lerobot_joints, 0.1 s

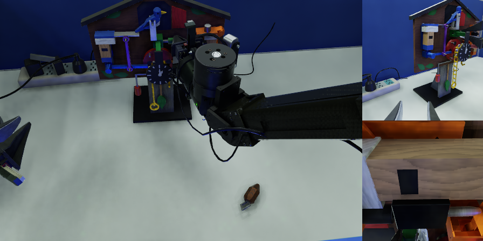R joints 35 115 74 43 21 89, 521 -20 238, 97 24 0, 0 0 -100, 11. L joints 17 97 21 92 54 -11, 366 269 188, 79 -60 14, -61 -79 0, 22. Camera -43 22 618, 68 -6 -73, -9 -100 0
{"right_j1.pos": 34.6, "right_j2.pos": 114.7, "right_j3.pos": 73.9, "right_j4.pos": 43.2, "right_j5.pos": 21.1, "right_j6.pos": 89.3, "right_grip.pos": 12, "left_j1.pos": 17.2, "left_j2.pos": 96.7, "left_j3.pos": 21.1, "left_j4.pos": 92.3, "left_j5.pos": 53.8, "left_j6.pos": -11.3, "left_grip.pos": 25}

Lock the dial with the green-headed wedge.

{"right_j1.pos": 34.7, "right_j2.pos": 115.0, "right_j3.pos": 74.3, "right_j4.pos": 43.3, "right_j5.pos": 20.8, "right_j6.pos": 89.4, "right_grip.pos": 0, "left_j1.pos": 17.2, "left_j2.pos": 96.7, "left_j3.pos": 21.1, "left_j4.pos": 92.3, "left_j5.pos": 53.8, "left_j6.pos": -11.3, "left_grip.pos": 24}
